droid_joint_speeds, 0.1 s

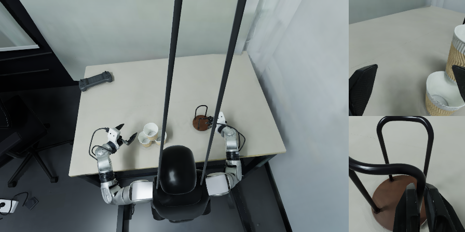R joints -24 -34 -11 -1 22 42 33, 380 -201 86, 83 40 -39, 42 -91 -2, 6. L joints -10 49 26 -5 -36 30 -54, 317 221 160, 76 -62 -20, -63 -77 1, 81. Camera -131 16 1049, 49 -2 -87, -8 -100 -2

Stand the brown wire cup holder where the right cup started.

[-0.03, -0.53, -0.24, 1.28, -0.02, -0.96, 1.07, 1.00, 0.00, 0.00, 0.00, 0.00, 0.00, 0.00, 0.00, 0.00]
